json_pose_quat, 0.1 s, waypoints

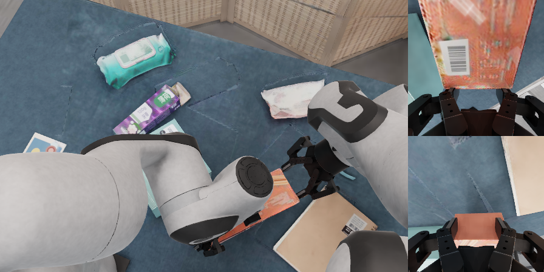R 356 -125 101, -37 39 -84, -69 -73 -3, 56. L 166 44 93, -22 24 -95, -70 -72 -3, 55. Camera 42 -29 1006, 35 14 -93, 37 -93 0
{"right": {"position": [0.356, -0.125, 0.101], "rotation": [0.117, -0.893, 0.352, 0.255], "gripper": 0.056}, "left": {"position": [0.166, 0.044, 0.093], "rotation": [0.074, -0.914, 0.370, 0.148], "gripper": 0.055}}

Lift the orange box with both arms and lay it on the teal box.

{"right": {"position": [0.334, -0.124, 0.127], "rotation": [0.106, -0.889, 0.360, 0.263], "gripper": 0.055}, "left": {"position": [0.171, 0.030, 0.127], "rotation": [0.054, -0.918, 0.371, 0.128]}}
